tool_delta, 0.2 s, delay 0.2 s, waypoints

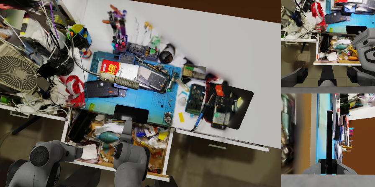R -59 1483 -5, 17 36 92, 7 -93 36, 10. L -356 1207 -130, 1 100 0, 99 -1 -16, 78. Camera 1522, 0 99 10, 100 0 0

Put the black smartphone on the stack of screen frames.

R500510497501501500494
